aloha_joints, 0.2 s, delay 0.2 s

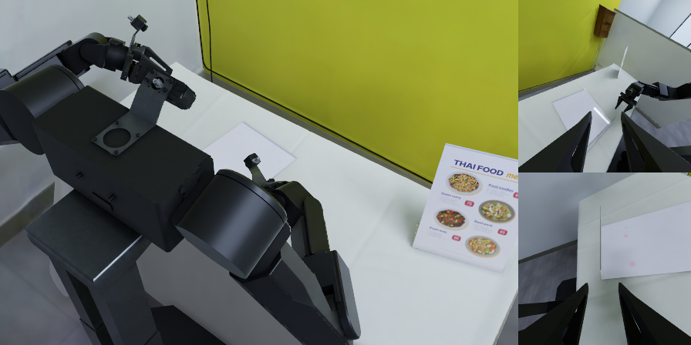R joints -17 19 44 -88 -46 40 50, 305 41 90, -5 81 -59, 95 -15 -29, 44. L joints -6 -57 7 107 93 -33 -49, 353 282 327, 46 -82 -33, -73 -56 38, 44. Camera -344 -506 1153, 53 39 -75, 60 -80 0
[-0.097, -0.994, 0.115, 1.864, 1.619, -0.574, -0.860, 0.44, -0.305, 0.330, 0.767, -1.533, -0.798, 0.698, 0.866, 0.44]

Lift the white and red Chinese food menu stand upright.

[-0.097, -0.994, 0.115, 1.864, 1.619, -0.574, -0.860, 0.44, -0.311, 0.318, 0.773, -1.538, -0.798, 0.698, 0.870, 0.44]
